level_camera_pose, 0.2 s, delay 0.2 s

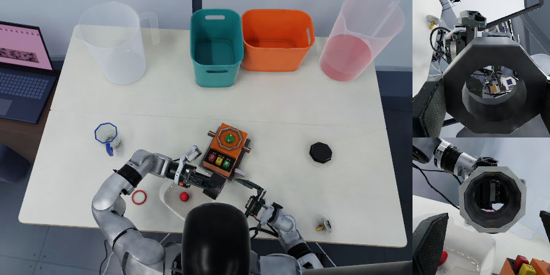R 80 841 208, -87 -33 36, 47 -37 80, 77. L 33 829 230, 94 -3 -35, -15 -93 -33, 64. Camera 990, 1 91 41, 100 -1 0
R520710302413467536547463580077 L508707307594497465485407467064

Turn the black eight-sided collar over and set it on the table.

R515709304413467536547464580078 L508707307594497465484407467048
